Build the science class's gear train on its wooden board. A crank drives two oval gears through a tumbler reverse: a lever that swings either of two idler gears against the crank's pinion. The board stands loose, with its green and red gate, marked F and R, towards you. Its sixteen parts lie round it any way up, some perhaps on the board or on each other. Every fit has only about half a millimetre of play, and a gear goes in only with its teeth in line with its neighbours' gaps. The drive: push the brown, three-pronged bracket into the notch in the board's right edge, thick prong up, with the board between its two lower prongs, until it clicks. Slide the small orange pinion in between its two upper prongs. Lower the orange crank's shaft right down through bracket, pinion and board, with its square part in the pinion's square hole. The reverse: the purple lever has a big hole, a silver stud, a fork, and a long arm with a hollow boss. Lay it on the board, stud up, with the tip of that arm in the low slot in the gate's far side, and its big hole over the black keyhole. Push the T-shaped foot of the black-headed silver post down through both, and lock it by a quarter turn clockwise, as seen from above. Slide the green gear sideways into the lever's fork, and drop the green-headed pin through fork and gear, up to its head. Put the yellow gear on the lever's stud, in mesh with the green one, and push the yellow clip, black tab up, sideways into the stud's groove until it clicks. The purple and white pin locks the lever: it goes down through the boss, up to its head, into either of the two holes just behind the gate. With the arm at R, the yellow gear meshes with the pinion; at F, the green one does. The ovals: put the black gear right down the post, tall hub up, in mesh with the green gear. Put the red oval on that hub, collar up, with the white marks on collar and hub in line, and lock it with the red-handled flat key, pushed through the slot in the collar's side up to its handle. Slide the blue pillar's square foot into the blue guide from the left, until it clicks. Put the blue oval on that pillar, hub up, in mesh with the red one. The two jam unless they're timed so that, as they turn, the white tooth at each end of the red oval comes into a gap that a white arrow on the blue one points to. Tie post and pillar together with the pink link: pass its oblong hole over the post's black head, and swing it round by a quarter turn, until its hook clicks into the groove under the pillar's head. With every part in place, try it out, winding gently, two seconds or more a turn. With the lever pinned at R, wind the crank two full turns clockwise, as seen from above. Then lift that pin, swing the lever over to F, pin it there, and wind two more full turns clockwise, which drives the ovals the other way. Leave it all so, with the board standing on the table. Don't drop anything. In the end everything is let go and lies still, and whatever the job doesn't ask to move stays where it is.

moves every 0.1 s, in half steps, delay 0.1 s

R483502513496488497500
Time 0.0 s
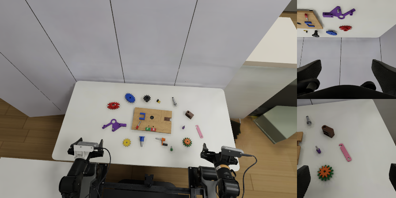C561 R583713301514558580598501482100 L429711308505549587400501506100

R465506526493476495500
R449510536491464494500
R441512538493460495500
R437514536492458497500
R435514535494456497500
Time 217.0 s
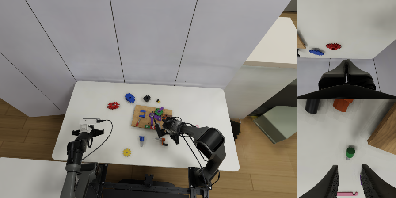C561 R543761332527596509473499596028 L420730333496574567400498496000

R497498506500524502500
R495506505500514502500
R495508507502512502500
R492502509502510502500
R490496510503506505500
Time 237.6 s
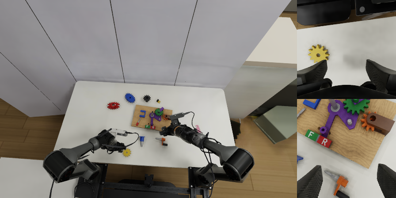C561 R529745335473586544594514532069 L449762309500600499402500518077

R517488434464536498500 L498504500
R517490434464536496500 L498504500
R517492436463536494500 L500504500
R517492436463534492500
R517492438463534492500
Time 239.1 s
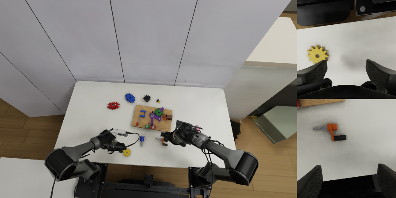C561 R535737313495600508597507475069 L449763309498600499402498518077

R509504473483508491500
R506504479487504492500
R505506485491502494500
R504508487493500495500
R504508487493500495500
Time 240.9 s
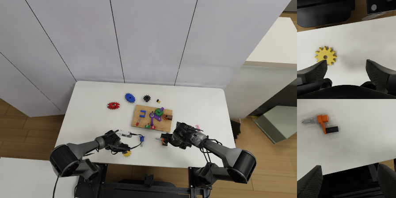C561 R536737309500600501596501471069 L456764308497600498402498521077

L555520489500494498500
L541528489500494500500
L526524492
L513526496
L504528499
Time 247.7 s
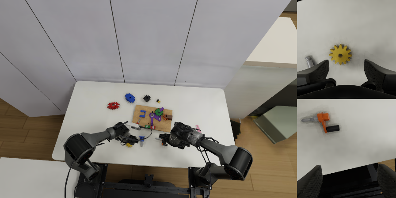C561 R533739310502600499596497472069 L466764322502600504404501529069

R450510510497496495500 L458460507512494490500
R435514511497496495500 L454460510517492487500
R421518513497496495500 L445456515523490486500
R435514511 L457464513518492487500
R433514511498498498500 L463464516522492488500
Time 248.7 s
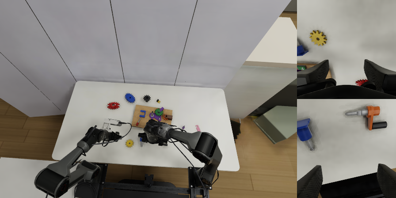C561 R506748314509600495597490477069 L446749326513595528402508519069

R417516512502502502500 L456460519529488495500
R434512509 L467466517525490496500
R434512509503504505500 L467466517525490498500
R427514512503506507500 L462462520527488499500
R416516514505506509500 L456458521530486501500
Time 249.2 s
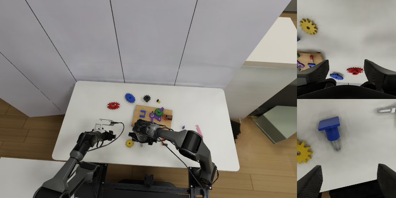C561 R492752316508600496597492476069 L437743328512589543401508512069

R433512511503504507500 L466464519526490500500
R436510509503504507500 L465464516524490502500
R437510510503504509500 L463464516522490504500
R439510510505504509500 L465462516521490506500
R446508509503504509500 L471466517519492505500
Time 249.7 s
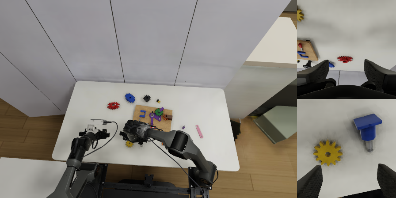C561 R478757318504600498596496474069 L429737330506582556400504505069

R454504508503504507500 L475470516518492503500
R464500506503504507500 L479472515515494505500
R475502504 L482474513514494502500
R483504503 L484476511514494502500
R485504504 L482476511513496504500
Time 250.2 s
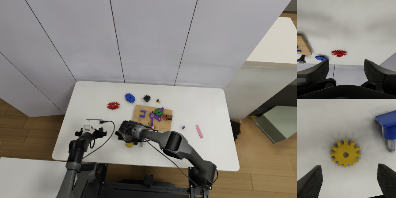C561 R471760319501600500596499472069 L424734331501579562400501500069

R487504504 L484476511511496504500
R485504506 L484478511511496504500
R483504505503502507500 L486476512512496502500
R483500505503502507500 L490478510512496502500
R485496506503500507500 L496480511510498502500
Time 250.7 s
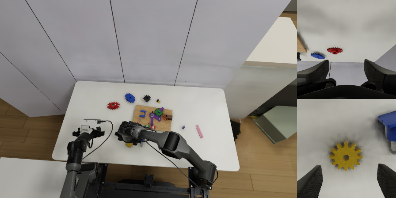C561 R471763319503600499596497471069 L421733331497576564400499497069

R487492506503500507500 L498482510508498499500
R487492506503500507500 L498484510508498499500
R487492506503500507500 L500484510508500499500
R489492506503500507500 L501484508508500499500
R491492505 L501486508506500501500
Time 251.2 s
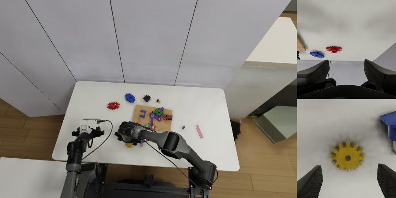C561 R470763319502600500596498471069 L420732332497575566400499496069

R493492503 L499490506
R496492501 L497492504
R498492502 L500494502
R498494502
R500494502
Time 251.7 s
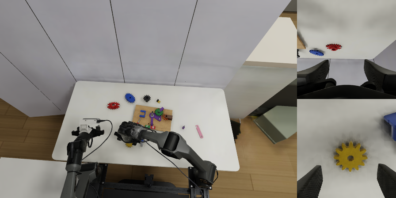C561 R469763320500600500596500471069 L420731333496574567400498496069

R500494502
R500496502
hold
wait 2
R502494498498516500500
R503486496498530500500
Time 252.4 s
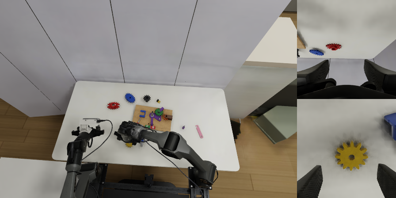C561 R469763320500600500596501470069 L420730333496574567400498496069

R505486495498542498500
R507488493498546498500
R510500492499534496500
R509510493499520496500
R509518495499510496500
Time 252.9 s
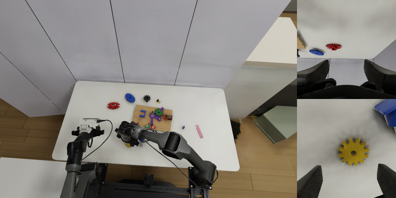C561 R468760320498600501585502447069 L420730333496574567400498496069

R509520495499508496500
R509518497
R509516497
R509514497
R509514497
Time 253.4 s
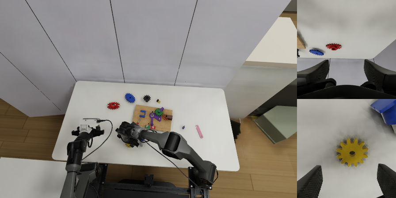C561 R469761319499600501583502444069 L420730333496574567400498496069

R509514497
R507512497
R504510499
R502508498
R502506498
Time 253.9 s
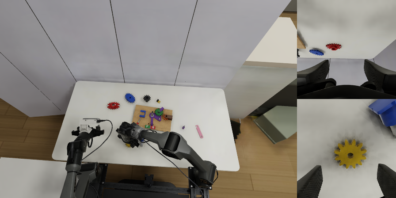C561 R469762319500600501582500443069 L420730333496574567400498496069

hold
hold
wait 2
R500518498
R502534498500498498500
R502542498
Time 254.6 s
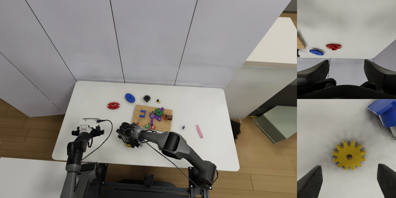C561 R470764319501600500583500444069 L420730333496574567400498496069

R502530498
R500522500
R498518500
R498520500
R498520500
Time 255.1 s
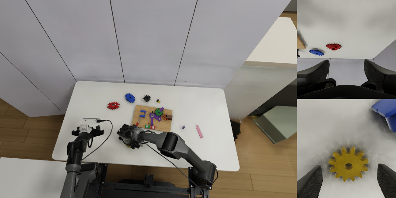C561 R470770319501600501583499444069 L420730333496574567400498496069

R500516500
R500514502
R498514502
R498512502
R500508502
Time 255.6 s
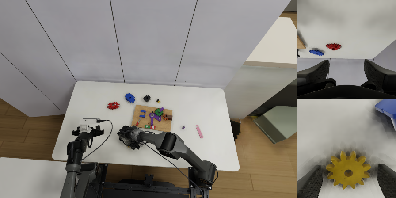C561 R470774319501600501583499444069 L420730333496574567400498496069

R500506502
R500506502
R500504502
R502506502
R500506502
R500506502500500500460
R500504502500500500460
R500504502500500500460
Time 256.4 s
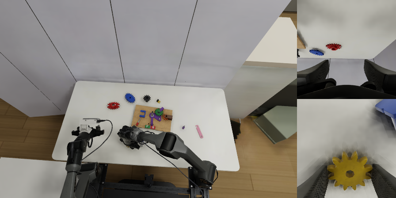C561 R470774319501600501583499444054 L420730333496574567400498496069

R500504502500500500460
R500504502500500500460
R500504502500500500460
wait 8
R500474502
R500446502
R509430506500488500490
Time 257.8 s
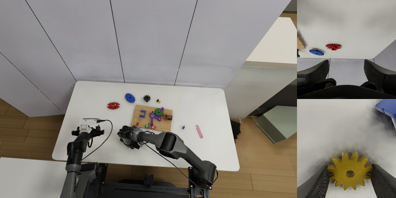C561 R470774319501600501583499444053 L420730333496574567400498496069

R517416509500478498490
R524426516500464498490
R527442521500456498490
R530458525500450498490
R534466524498450498490
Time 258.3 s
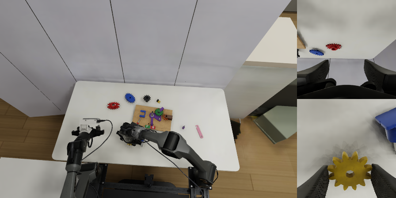C561 R472766321502600501593499462053 L420730333496574567400498496069

R535468522499448496490
R533468522498448498490
R533468520498450498490
R533468520498450498490
R533468520498450500490
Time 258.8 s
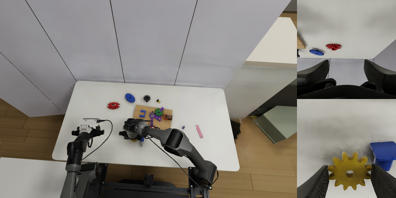C561 R478766325504600500600496497053 L420730333496574567400498496069

R533468520498448500490
R531468522500448500490
R529468521500448500490
R529468521500450502490
R528468523500450502490
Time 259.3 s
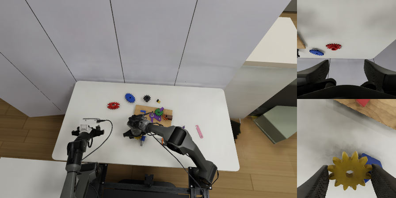C561 R484765329505600499594495533053 L420730333496574567400498496069

R528468525500450502490
R528468525500448502490
R527468523500448502490
R527468523499448504490
R527468523499452504490
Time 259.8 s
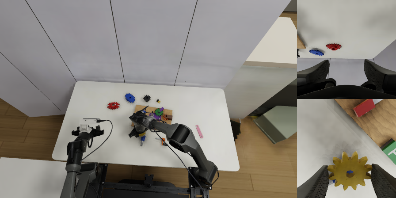C561 R490764334506600498577497564053 L420730333496574567400498496069

R523468520499458504490
R518468515501466504490
R510470510501478504490
R508470510501480504490
R508470510501478504490
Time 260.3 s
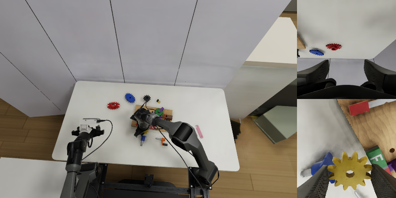C561 R494764337506600498559498581053 L420730333496574567400498496069

R510470512501476504490
R512470512501476504490
R508472510501484504490
R505472507501492504490
R501472504
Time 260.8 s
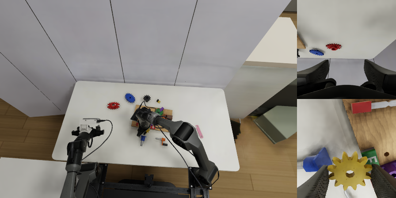C561 R496763339506600498546499589053 L420730333496574567400498496069

R500470502
R500472502
R500472502
R500476500
R500486498
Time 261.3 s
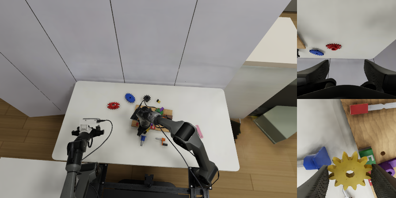C561 R496761340504600499546499589053 L420730333496574567400498496069

R501494496
R503498496
hold
hold
hold
hold
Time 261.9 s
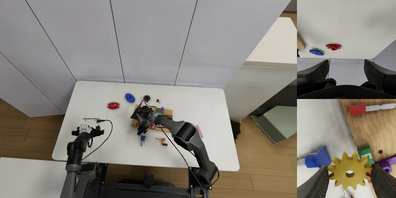C561 R496760340504600499546499589053 L420730333496574567400498496069

R509500508500484500490
R518498515500466500490
R523498520500454502490
R525496522500450502490
R524496524500450502490
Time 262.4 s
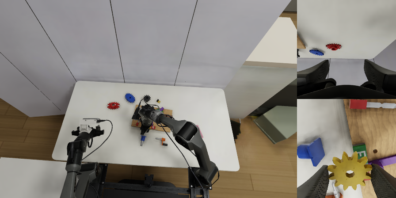C561 R499759342504600498529500596053 L420730333496574567400498496069

R522496524502450502490
R522496524502450502490
R522498524502448502490
R522498526502448502490
R522498526502448502490
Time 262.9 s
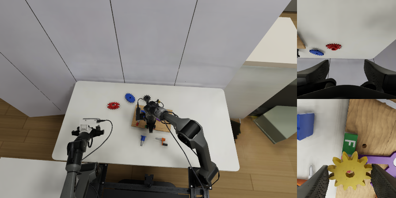C561 R505759346503600498494502600053 L420730333496574567400498496069

R522496524502450502490
R522496524504450503490
R520496524503450505490
R522498526504448503490
R520498528504448503490
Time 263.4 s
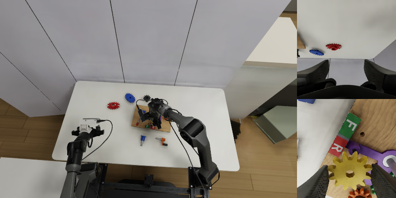C561 R511758351503600498460503591053 L420730333496574567400498496069

R520498528504448503490
R519496530505448505490
R519494530505450505490
R520498528506450503490
R520502526504450503490
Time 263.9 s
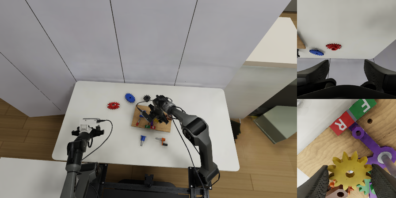C561 R517757356501600499430502571053 L420730333496574567400498496069

R511504518502464502490
R509508518504470503490
R505512517504476503490
R505514517504476503490
R504514513502482500490
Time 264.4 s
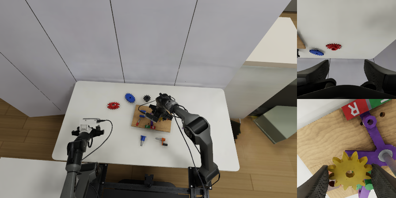C561 R520757359500600499415500552053 L420730333496574567400498496069

R501520508502490500490
R497524506
R495530505
R495530503
R497524504
